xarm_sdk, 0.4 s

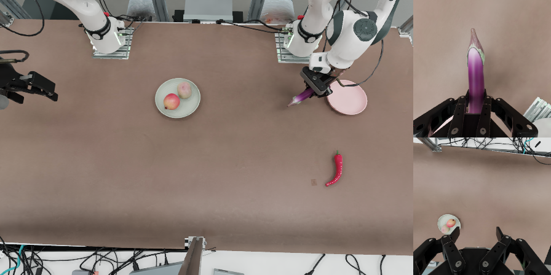R 571 -427 442, -5 2 -100, 7 -100 -2, 89. L 340 486 120, 2 -1 -100, -85 -53 -1, 34. Camera 838 25 932, -32 0 -95, -2 100 0
right.set_servo_cartesian([571.1, -427.0, 442.4, -178.7, 2.7, 4.3])
right.set_gripper_position(850)
left.set_servo_cartesian([340.0, 486.4, 119.6, -179.6, -1.2, -58.3])
left.set_gripper_position(323)

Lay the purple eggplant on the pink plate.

right.set_servo_cartesian([571.1, -427.1, 442.5, -178.7, 2.7, 4.3])
left.set_servo_cartesian([329.5, 568.0, 126.5, -179.5, -3.3, -51.3])
left.set_gripper_position(0)
